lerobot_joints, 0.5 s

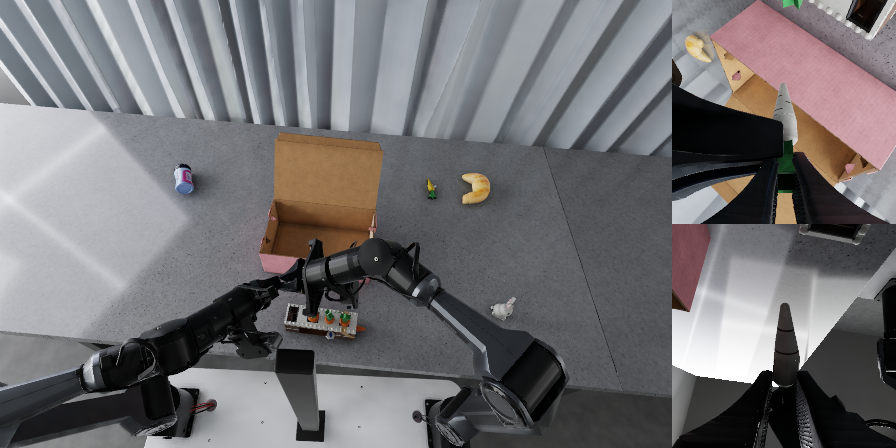R joints 43 87 -69 46 48 106, 205 56 168, 7 76 -65, -99 1 -10, 14. L joints -64 54 -40 39 35 76, 197 82 175, 69 -51 -51, 5 74 -67, 9. Camera -100 -31 834, 56 -1 -83, 3 -100 3
{"right_j1.pos": 42.9, "right_j2.pos": 86.8, "right_j3.pos": -68.9, "right_j4.pos": 45.9, "right_j5.pos": 48.2, "right_j6.pos": 106.4, "right_grip.pos": 14, "left_j1.pos": -63.6, "left_j2.pos": 54.2, "left_j3.pos": -39.8, "left_j4.pos": 39.3, "left_j5.pos": 35.0, "left_j6.pos": 76.4, "left_grip.pos": 9}

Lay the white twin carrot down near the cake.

{"right_j1.pos": 42.7, "right_j2.pos": 87.5, "right_j3.pos": -68.9, "right_j4.pos": 46.3, "right_j5.pos": 48.6, "right_j6.pos": 105.6, "right_grip.pos": 0, "left_j1.pos": -63.7, "left_j2.pos": 53.9, "left_j3.pos": -39.5, "left_j4.pos": 39.9, "left_j5.pos": 34.5, "left_j6.pos": 75.7, "left_grip.pos": 0}
